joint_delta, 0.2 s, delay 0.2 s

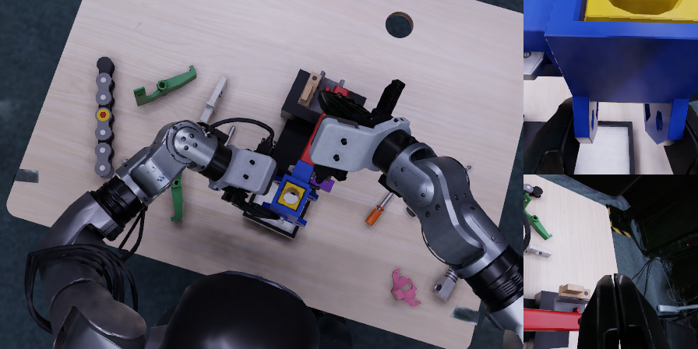R joints -85 -64 60 -16 39 19 24, 340 8 348, 45 76 -47, 79 -9 61, 0. L joints -35 41 -29 4 -16 11 -70, 233 20 174, -11 -87 -49, -99 11 3, 46. Camera 112 11 1082, 16 5 -99, 32 -95 0

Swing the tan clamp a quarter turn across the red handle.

R490529496511528564458500 L475506512546500471475456
